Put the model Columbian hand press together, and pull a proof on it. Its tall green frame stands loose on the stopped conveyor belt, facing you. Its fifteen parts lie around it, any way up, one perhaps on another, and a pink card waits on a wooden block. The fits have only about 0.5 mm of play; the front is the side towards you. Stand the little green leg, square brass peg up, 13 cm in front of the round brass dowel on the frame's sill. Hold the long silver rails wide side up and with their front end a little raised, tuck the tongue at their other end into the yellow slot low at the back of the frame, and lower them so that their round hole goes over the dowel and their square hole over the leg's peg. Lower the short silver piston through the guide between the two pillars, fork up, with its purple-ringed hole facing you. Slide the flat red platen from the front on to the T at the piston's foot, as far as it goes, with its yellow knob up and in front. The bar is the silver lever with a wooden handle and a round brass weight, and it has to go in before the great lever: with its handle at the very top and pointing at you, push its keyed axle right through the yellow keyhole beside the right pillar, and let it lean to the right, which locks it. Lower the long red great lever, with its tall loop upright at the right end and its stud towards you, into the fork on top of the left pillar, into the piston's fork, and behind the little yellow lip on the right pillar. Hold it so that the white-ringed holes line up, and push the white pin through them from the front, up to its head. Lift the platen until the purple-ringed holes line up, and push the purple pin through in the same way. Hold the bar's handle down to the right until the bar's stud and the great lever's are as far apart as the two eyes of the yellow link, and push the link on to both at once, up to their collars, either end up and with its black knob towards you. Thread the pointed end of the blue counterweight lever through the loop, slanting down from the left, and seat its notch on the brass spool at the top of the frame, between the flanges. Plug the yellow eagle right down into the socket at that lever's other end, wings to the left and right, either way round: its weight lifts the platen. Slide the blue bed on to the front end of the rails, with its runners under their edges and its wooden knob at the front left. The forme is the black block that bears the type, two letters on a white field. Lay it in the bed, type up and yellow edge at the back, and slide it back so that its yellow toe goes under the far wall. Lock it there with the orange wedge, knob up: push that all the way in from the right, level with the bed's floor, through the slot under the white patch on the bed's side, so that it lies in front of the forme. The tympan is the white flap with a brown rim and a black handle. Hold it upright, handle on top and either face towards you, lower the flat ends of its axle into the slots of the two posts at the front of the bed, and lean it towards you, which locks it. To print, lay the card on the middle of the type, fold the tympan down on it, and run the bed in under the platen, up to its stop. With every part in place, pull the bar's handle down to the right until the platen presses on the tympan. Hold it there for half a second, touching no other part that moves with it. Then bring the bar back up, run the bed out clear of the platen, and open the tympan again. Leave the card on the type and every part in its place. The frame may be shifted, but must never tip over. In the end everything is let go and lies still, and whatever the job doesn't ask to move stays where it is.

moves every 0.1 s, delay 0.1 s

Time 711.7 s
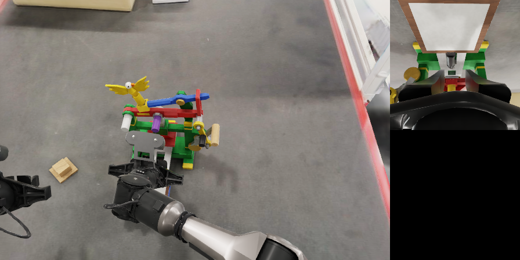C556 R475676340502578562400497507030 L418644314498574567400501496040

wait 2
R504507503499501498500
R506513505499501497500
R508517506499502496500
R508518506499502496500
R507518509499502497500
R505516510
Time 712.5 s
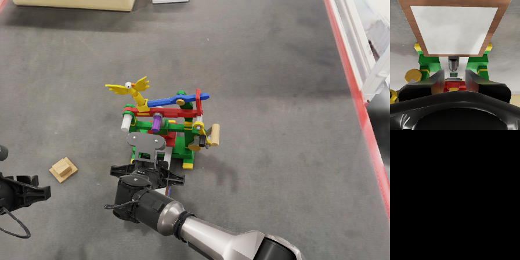C556 R476678341504578562400499507030 L418644314498574567400501496040

R504514511
R502513511
R499510511500501501495
R496509511501500502495
R496507510
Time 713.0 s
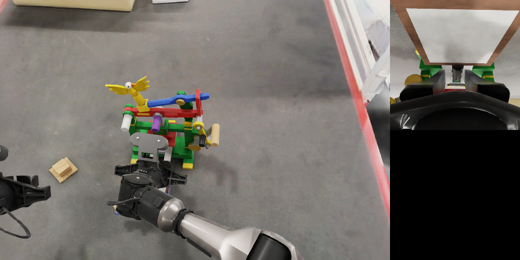C556 R477682343505578562400500508026 L418644314498574567400501496040

R497505508
R499504506
R500503505
R500503505
R500503505
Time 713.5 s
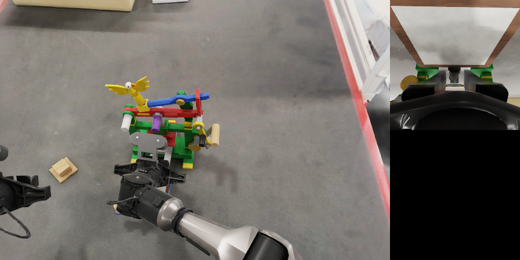C556 R476683344505578562400500508026 L418644314498574567400501496040

R500502504
R500501502
hold
hold
R500500500500500501495
R500500500500500501495
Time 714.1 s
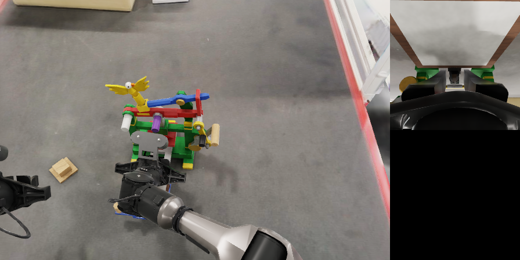C556 R476684345504578562400499508024 L418644314498574567400501496040

R500500500500500501495
R501500500499500500495
R501500500499500500495
R501500499499500500495
R500500499500500500495
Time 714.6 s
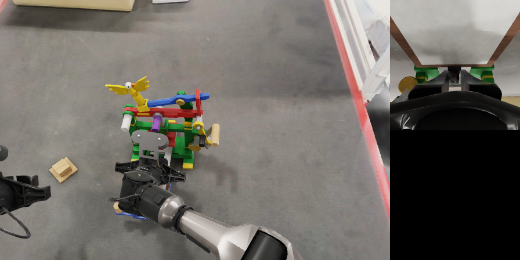C556 R476684346504578563400498509015 L418644314498574567400501496040

R500500499500500500495
R500500498499500500495
R500500499500500500495
R500500499500500499509
hold
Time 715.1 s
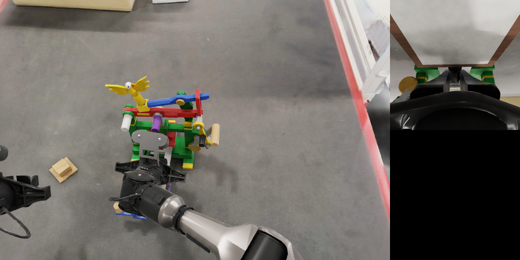C556 R476684346504578562400498509014 L418644314498574567400501496040

hold
hold
R499493497499499504500
R498486495498497508500
R497482495497496511500
R495480496498495514500
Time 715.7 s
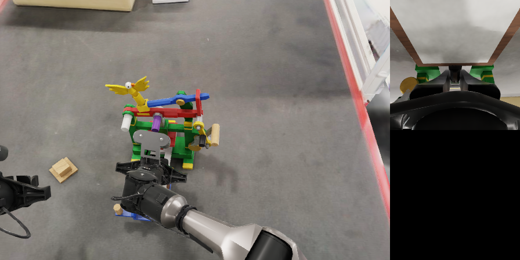C556 R477682345501579561400495508014 L418644314498574567400501496040

R493480496498495515500
R492482496498494515500
R491482495498493514500
R489482494498491514500
R488481494498490514500
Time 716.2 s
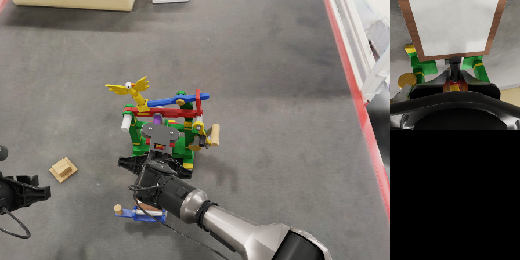C556 R477676343485580558402480502014 L418644314498574567400501496040

R487481493499490515500
R486477491499487516500
R485472489500483518500
R485472489500482516500
R485473489501482515500
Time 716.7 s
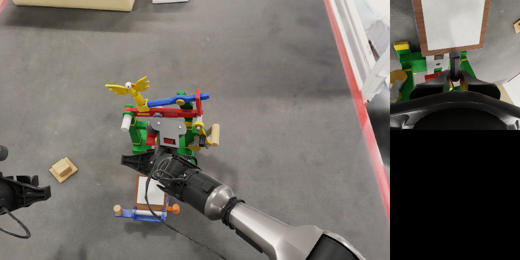C556 R475668340462577551408464485014 L418644314498574567400501496040

R487477489501483512500
R488480488501484510500
R487479487501484508500
R486477487502483508500
R486478485502482506500
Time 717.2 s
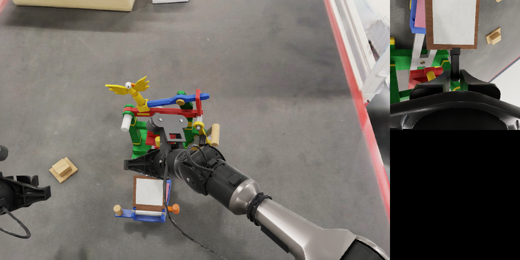C556 R474661334447576538416460463014 L418644314498574567400501496040

R486479483501481504500
R486482483501482502514
R486484482501483501500
R486486484502486501496
R486486487503489502495
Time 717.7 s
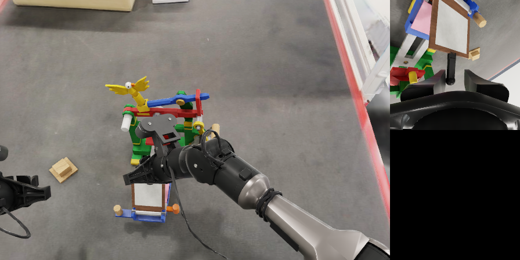C556 R473657327443579524428466439022 L418644314498574567400501496040

R485486487503490502500
R484487486503491502500
R485489483507490501500
R486491480511488500500
R486492478514488498500
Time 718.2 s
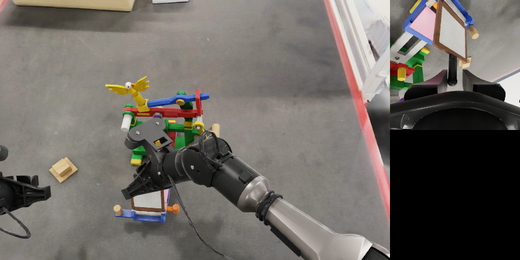C556 R472655320446582521437478425021 L418644314498574567400501496040

R486494477516488497500
R486496478517489497500
R486497478517489496500
R487498483514492497500
R488499487511494498500
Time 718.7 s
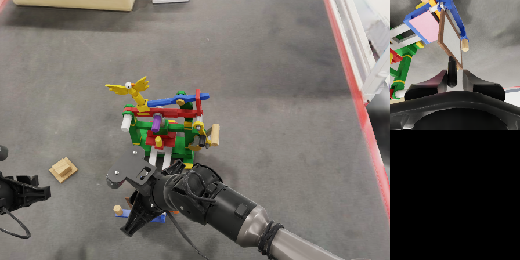C556 R471654310453584529452503412021 L418644314498574567400501496040

R489500489508496500500
R489500489508496500500
R490501489507496499500
R492502489507497498500
R492502492504498500500
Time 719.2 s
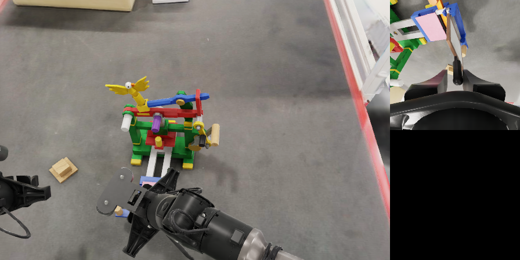C556 R472655305459583537462521410021 L418644314498574567400501496040

R493504492503499500500
R493505493503499499500
R494505492503499498500
R493505493
R492506493504499498500
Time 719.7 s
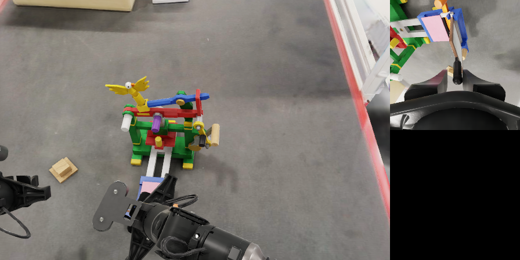C556 R473654303464583543466531411021 L418644314498574567400501496040

R492507492507498497500
R492507492507498497500
R492507495504498499500
R492506497
R492506498
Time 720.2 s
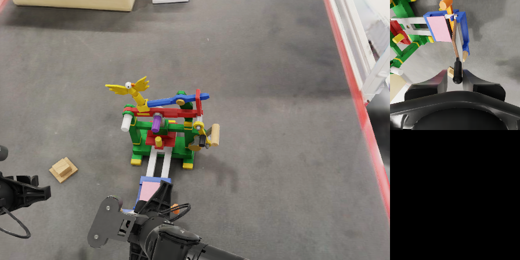C556 R473655301468581550471542414021 L418644314498574567400501496040

R492506498
R492506498
R492505498
R493505498
R495505498
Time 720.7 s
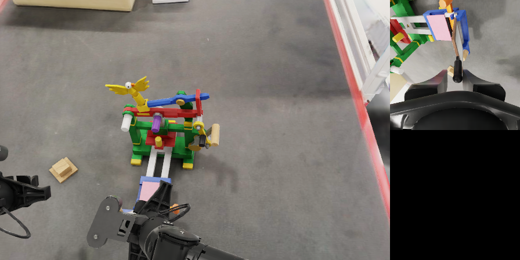C556 R472655301467580550470541414021 L418644314498574567400501496040

R497504499
R498503500
hold
hold
hold
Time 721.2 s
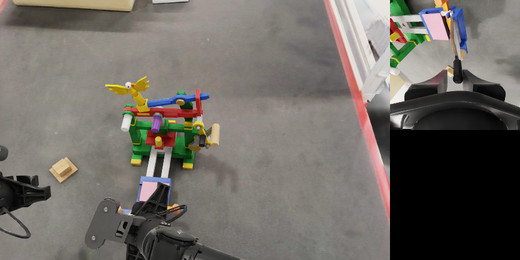C556 R471656300467581549471540413021 L418644314498574567400501496040

hold
R501498500500501500509
R501497500500501500509
R504491498
R508484496501501500500
R512475492
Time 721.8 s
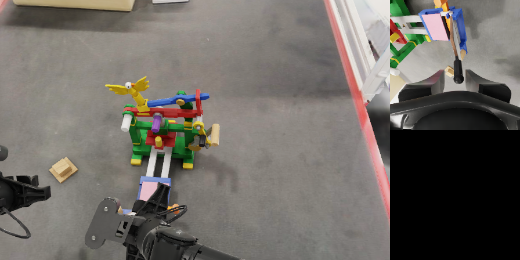C556 R471656300467581549470540413030 L418644314498574567400501496040

R514467488
R525471496500505502500
R535479505498509503500
R534488510497510502500
R538494515496512503500
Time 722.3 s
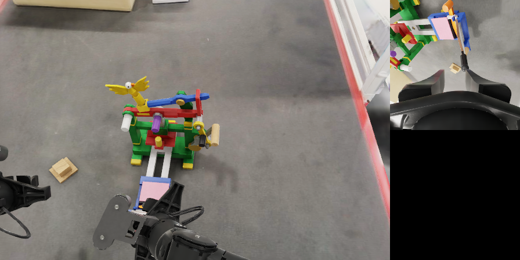C556 R478647298467580550465539415030 L418644314498574567400501496040

R541495516495514504500
R541495516495514505500
R542494515495514506500
R544496514495515507500
R539497512496514506500
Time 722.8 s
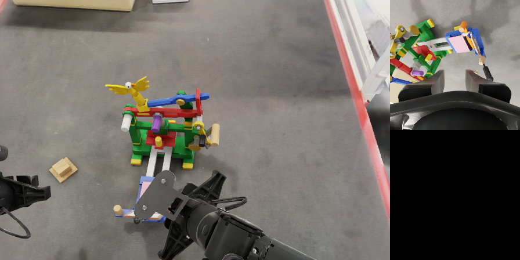C556 R494644304470581551447530421030 L418644314498574567400501496040

R538499512496514507500
R539500513496514507500
R537501513496514506500
R537501514496514505500
R537503516497514505500
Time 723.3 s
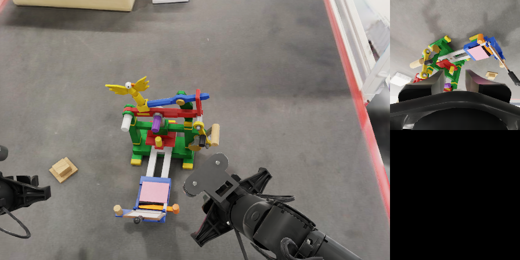C556 R510642308473581553430521432030 L418644314498574567400501496040

R537504516497513504500
R538505516497514504500
R539504516497514504500
R539504516497514504500
R540505514498514504500
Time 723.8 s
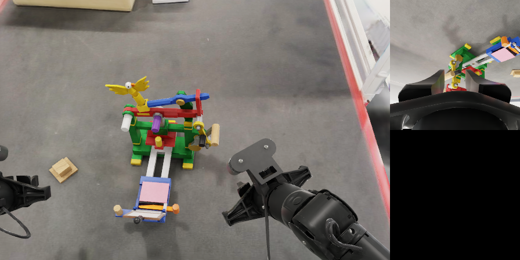C556 R528642313480581555415514449030 L418644314498574567400501496040

R540506512498514504500
R539506511498513504500
R539505509499514505500
R540504507499514505500
R539503505499514505500
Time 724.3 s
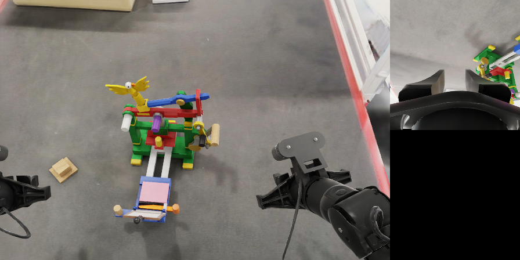C556 R546643316487581558406508468030 L418644314498574567400501496040

R539503503500514505500
R538503500500514504500
R534503499500512504500
R524503500500509503500
R519505500500507503500
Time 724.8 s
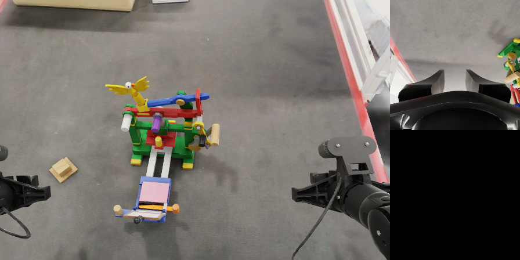C556 R562642315495579561401503489030 L418644314498574567400501496040

R516507500499506503500
R514507501499506503500
R511506502499505503500
R509506502499504502500
R507505503499503502500
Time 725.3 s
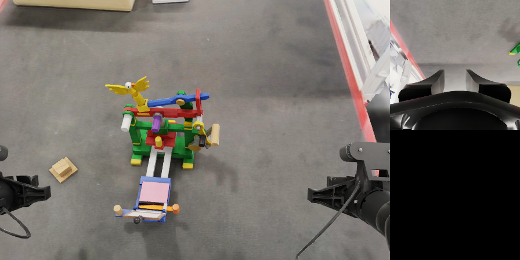C556 R569643313499579562400501498030 L418644314498574567400501496040

R506506503499503502500
R506506503499503502500
R507506503499503502500
R504506504499502502500
R501505505
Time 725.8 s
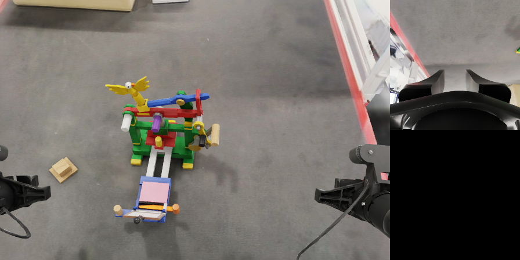C556 R573643312502579562400500503030 L418644314498574567400501496040

R499505505
R498504505
R498504505
R498505506
R499505505
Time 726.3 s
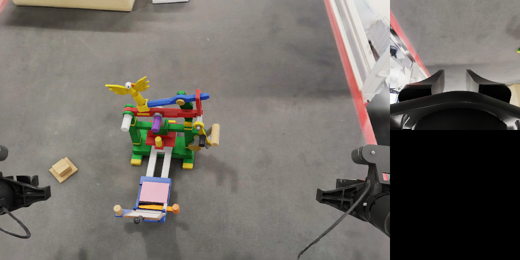C556 R573643312502579562400499504030 L418644314498574567400501496040

R499505504
R499504503
R500502502
R500501501
hold
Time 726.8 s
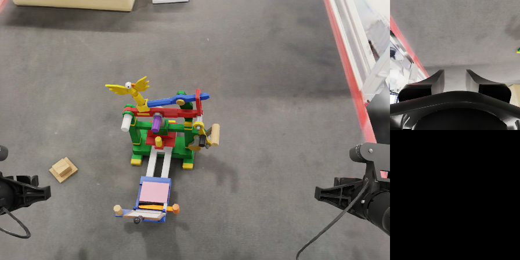C556 R573644313501579561400499503030 L418644314498574567400501496040

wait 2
L506504510499500500500
L512507520498500500500
L520511528497500500500
L526511532497500500500
L527510530
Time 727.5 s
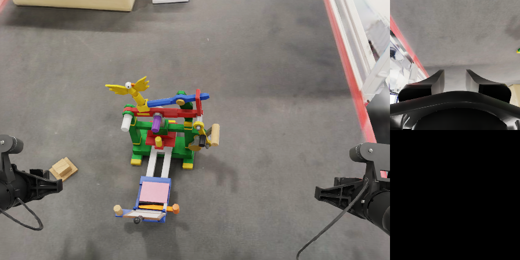C556 R573644313501579561400499503030 L423649320498577564400500497040

L529510527498500500496
L531510526
L530509523499501501500
L532509520
L534509518501501501500
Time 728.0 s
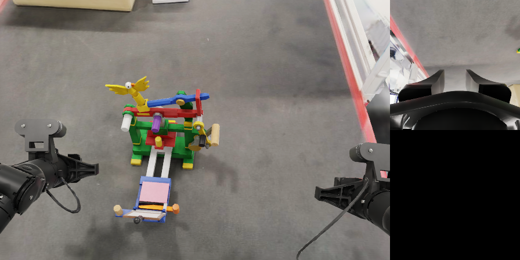C556 R573644313501579561400499503030 L436655330498579561400499498037

L532508516
L533509515502501501500
L534510513501502501500
L535510512501502501500
L535511509501502501495
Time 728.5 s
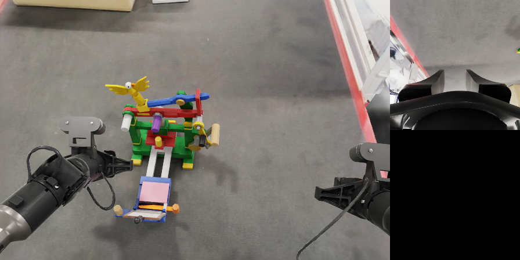C556 R573644313501579561400499503030 L450662335500580560400499500037

L535511508502502501495
L533510506502503501500
L524505505502502501500
L519502502
L516499501502500501500
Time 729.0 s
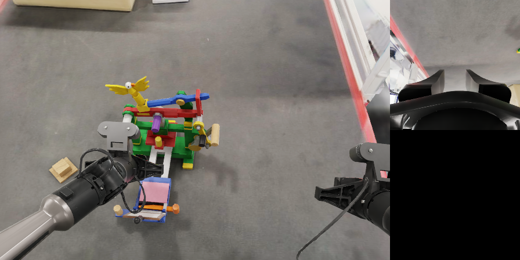C556 R573644313501579561400499503030 L465671337502580559400499505032

L514498500
L511497500502501501500
L508495500
L506493500
L505492500503500501500
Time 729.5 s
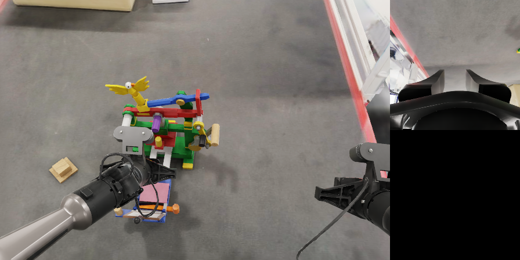C556 R573644313501579561400499503030 L472675337504581559400500506032

L504492499503500501500
L503492500503500502500
L503492500502500502500
L500491500502499502500
L498488500503499502500
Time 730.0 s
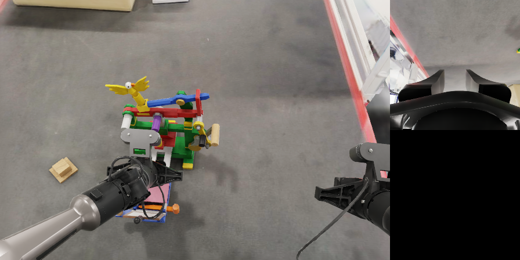C556 R573644313501579561400499503030 L475677337505581559400500507032

L496487499503499502500
L495487499503499502500
L495487499
L495487499
L495489499
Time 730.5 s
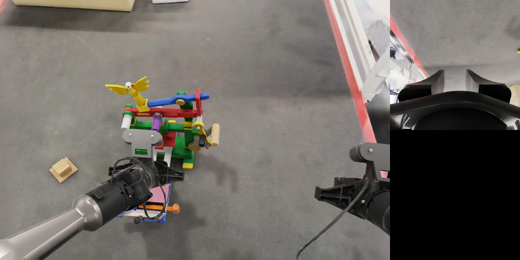C556 R573644313501579561400499503030 L475676337505580560400500507032

L495491499
L496495500
L497498500
hold
hold
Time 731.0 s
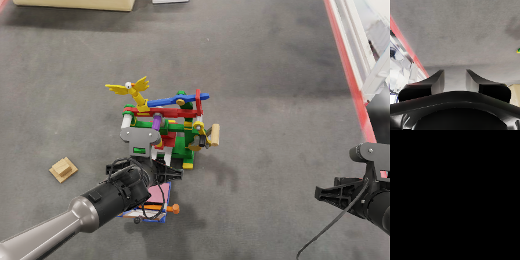C556 R573644313501579561400499503030 L474674337503579561400499506032

hold
L502505507499500499500
L504511513499500498500
L506516515
L506520513499500497500
L506518511
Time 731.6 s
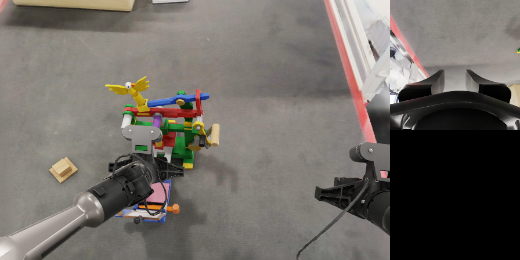C556 R573644313501579561400499503030 L475677340503580560400500506032

L505514510
L504510508
L503509507500501499493
L502509506500501499493
L501509506
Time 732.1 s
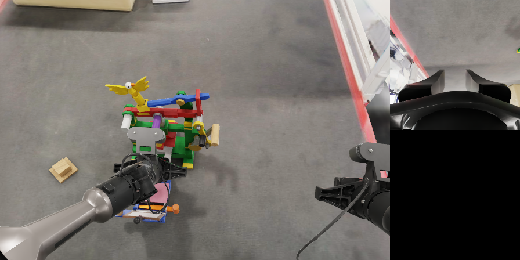C556 R573644313501579561400499503030 L476681342504580560400500506027

L501510505500501499500
L501509505
L501507503
L500505502
L500503502
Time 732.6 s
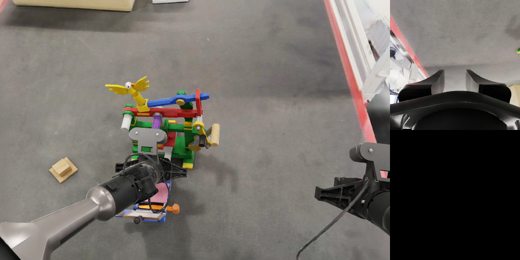C556 R573644313501579561400499503030 L477684343504580560400500507026

L500503502
L500503502
L500503501
L500502500
hold
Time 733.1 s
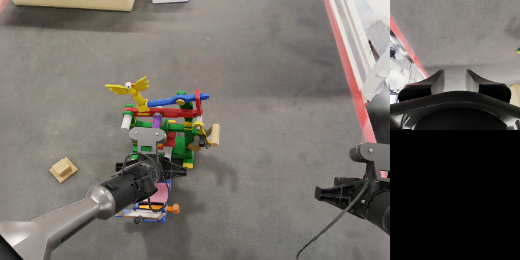C556 R573644313501579561400499503030 L477684344505580560400501507026

hold
L499502499
L499502499
hold
hold
hold
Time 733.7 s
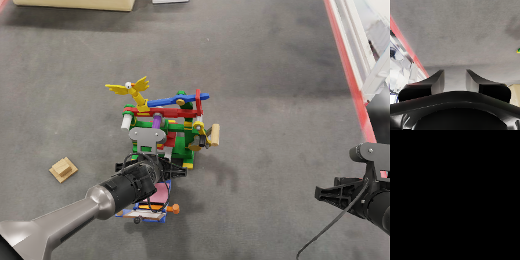C556 R573644313501579561400499503030 L476684344505580560400501507026

hold
L500500500499500501495
L500500500499500501495
L500499500500500501495
L500498501500500501495
L500497501500500501495
L500498501500500501495
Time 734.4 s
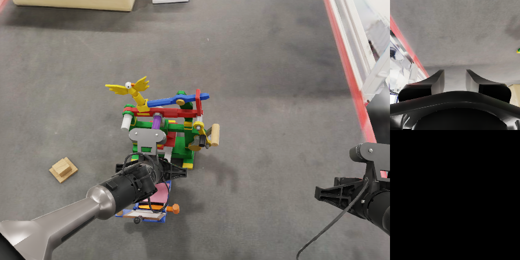C556 R573644313501579561400499503030 L477685344505580559400501507017

L500499500500500500495
L500500499500500500495
L500500499500500500495
L500500499500500500495
L500500499500500500495
